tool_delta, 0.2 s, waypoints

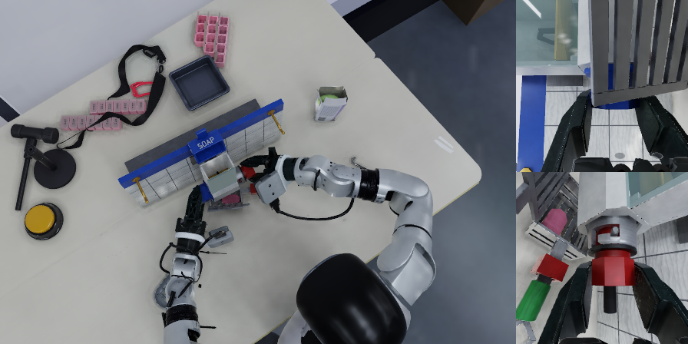R -21 1058 327, -83 53 15, -34 -71 62, 32. L -127 1055 275, 14 0 99, 0 100 0, 37. Camera 1139, 0 96 29, 100 0 0

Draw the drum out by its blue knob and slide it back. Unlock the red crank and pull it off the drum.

R507500501500503500468 L505500502500502499463
